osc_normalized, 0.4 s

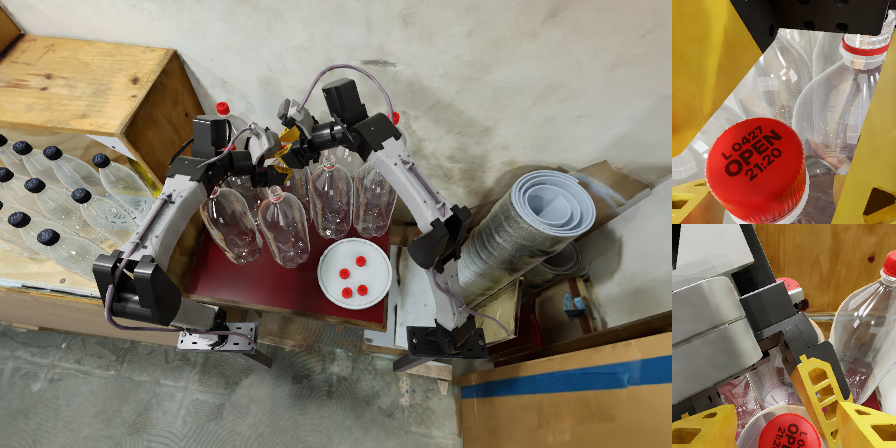R 364 126 357, 5 92 -39, 100 -6 -1, 48. L 362 126 308, 39 -84 -38, -92 -37 -11, 52. Camera -145 -4 913, 49 0 -87, 2 -100 1

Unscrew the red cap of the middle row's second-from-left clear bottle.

[0.030, -0.012, -0.008, 0.001, -0.003, -0.269, -0.17, -0.003, -0.005, 0.000, 0.000, 0.000, 0.000, -0.07]
